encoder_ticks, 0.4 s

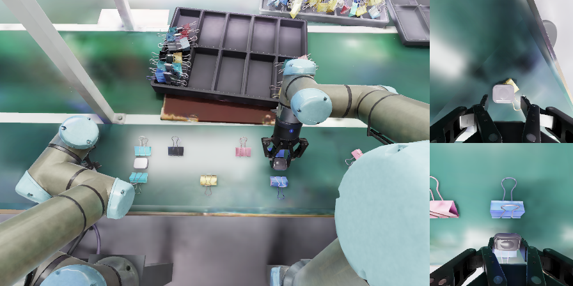R joints 88 -75 117 -102 -91 179, 358 -184 40, -49 0 -87, 1 -100 0, 48. L joints 72 -96 147 -135 -56 -60, 348 495 56, 8 57 -82, -68 64 37, 60. Camera 81 18 777, 43 1 -90, 2 -100 0
3051,1192,3374,888,1016,4085,48,2872,952,3723,507,1416,1368,60

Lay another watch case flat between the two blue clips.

3054,1198,3373,887,1015,4090,7,2875,958,3726,496,1417,1373,61
